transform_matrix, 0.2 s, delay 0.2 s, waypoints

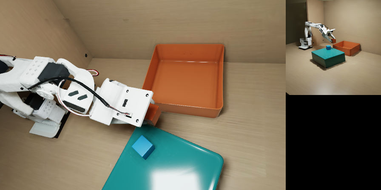R 309 12 135, 75 -1 -66, -22 -95 -23, 31. Camera 403 -98 396, -33 46 -82, 94 25 -24
matrix: 0.625 -0.221 0.749 0.309 -0.322 -0.947 -0.010 0.012 0.711 -0.235 -0.663 0.135; gripper: 0.031

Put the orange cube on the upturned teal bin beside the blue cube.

matrix: 0.509 -0.497 0.703 0.297 -0.503 -0.835 -0.226 -0.092 0.698 -0.238 -0.675 0.131; gripper: 0.000
